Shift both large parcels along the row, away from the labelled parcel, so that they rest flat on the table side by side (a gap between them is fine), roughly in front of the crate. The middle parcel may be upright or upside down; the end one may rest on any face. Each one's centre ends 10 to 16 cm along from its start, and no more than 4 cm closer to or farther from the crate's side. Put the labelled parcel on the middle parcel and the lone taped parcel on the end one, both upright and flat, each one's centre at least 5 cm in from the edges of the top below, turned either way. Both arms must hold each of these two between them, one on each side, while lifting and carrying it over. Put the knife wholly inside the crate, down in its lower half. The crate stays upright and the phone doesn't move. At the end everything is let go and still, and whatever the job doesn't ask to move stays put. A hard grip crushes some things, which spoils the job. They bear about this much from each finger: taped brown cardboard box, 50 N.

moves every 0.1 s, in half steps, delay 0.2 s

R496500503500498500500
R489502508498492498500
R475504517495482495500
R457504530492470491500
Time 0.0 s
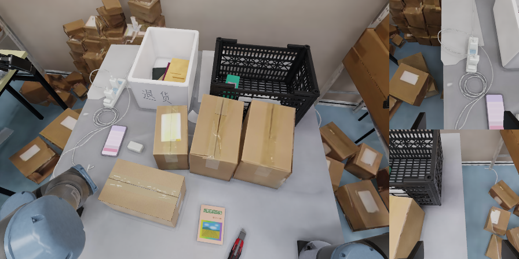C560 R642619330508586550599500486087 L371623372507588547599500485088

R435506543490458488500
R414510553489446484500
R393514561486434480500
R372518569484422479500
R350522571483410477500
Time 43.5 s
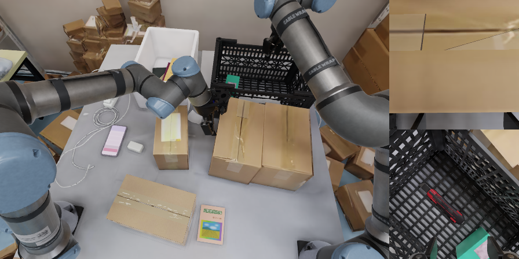C560 R586656421501599488420494440061 L528686356537593492478500402088

L528500495
L526502495
L526502495
L524502496
L522502496
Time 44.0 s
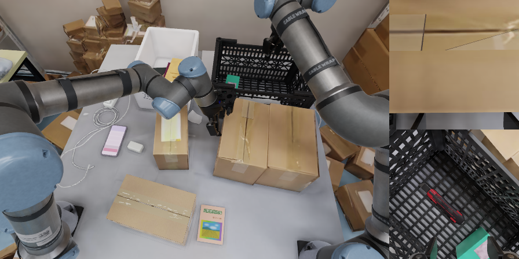C560 R586656421501599488420494440061 L532686355537593492478500402088

L520500496
L517500495
L513500495
L511502496
L509502496
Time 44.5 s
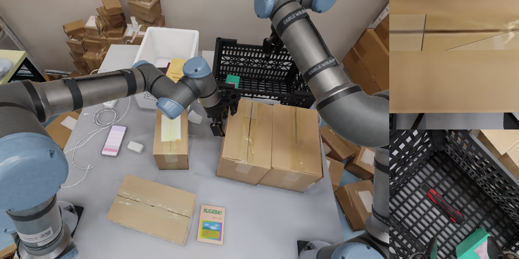C560 R586656421501599488420494440061 L536686355537593492478500402088

L510502498
L510502498
L510500498
L510500498
L509500496
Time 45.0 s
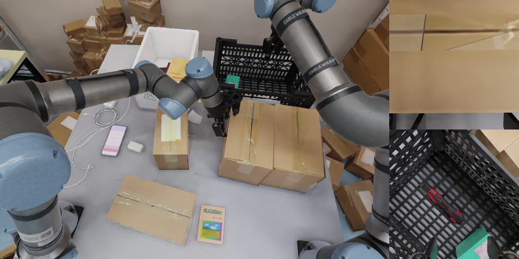C560 R586656421501599488420494440061 L537686354537593492478500402088

L507502497
L507502497
L507502497
L508502499
L508500499
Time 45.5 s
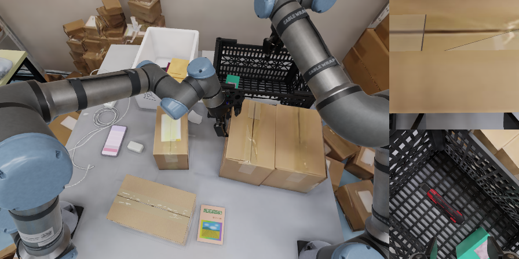C560 R586656421501599488420494440061 L539686354537593492478500402088

L508500499
L508500499
L507500497
L506502497
L504502497
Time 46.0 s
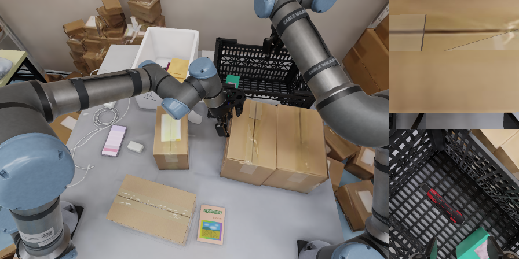C560 R586656421501599488420494440061 L540686354537593492478500402088

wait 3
L495502497500502502500
L482502489499508504500
L463502476500518508500
L438500461497532515500
L412496443495544517500
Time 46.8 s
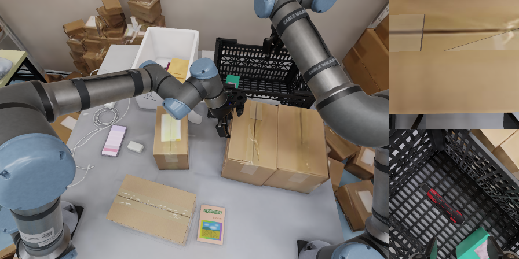C560 R586656421501599488420494440061 L539687353536593491476500403088

L389494429494554521500
L370490414490564522500
L358486402486570521500
L348480394481574520500
L345476391479574518500
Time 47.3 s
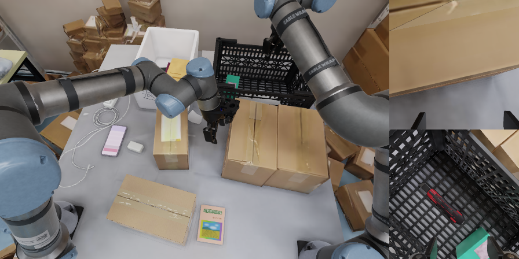C560 R586656421501599488420494440061 L527687344524595482455494411088

L347472390476572515500
L356470395476568511500
L370470404475560509500
L392472421479550506500
L420478440482536503500
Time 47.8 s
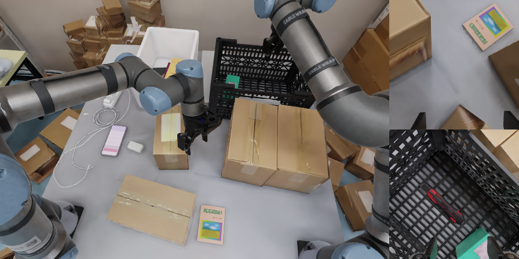C560 R586656421501599488420494440061 L505683328505594466427480435088

L446484461488522502500
L467490478494512501500
L482494489496506501500
L491496494
L493498497
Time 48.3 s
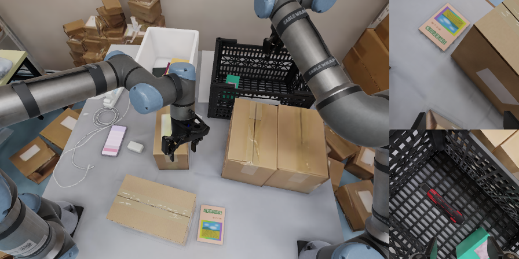C560 R586656421501599488420494440061 L494680320496591458417474451088

L496498499
hold
hold
hold
L498500498500502500500
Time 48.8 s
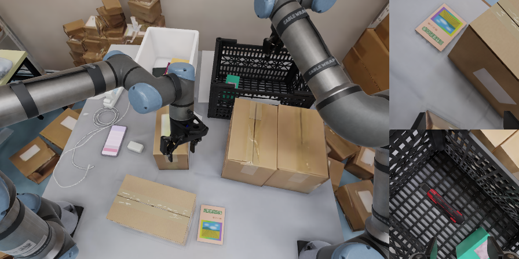C560 R586656421501599488420494440061 L493680319496590457417473452088

L495500495499510496500
L488500490497520494500
L479500484494532491500
L471502475492542487500
L464502470488552482500
L457502465486562478500
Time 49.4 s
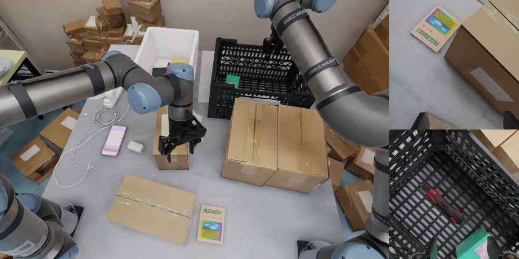C560 R586656421501599488420494440061 L491680318495590457413475458088

L452500462483568477500
L450500459481570475500
L450498459479570473500
L452498458479568473500
L454498462479562475500
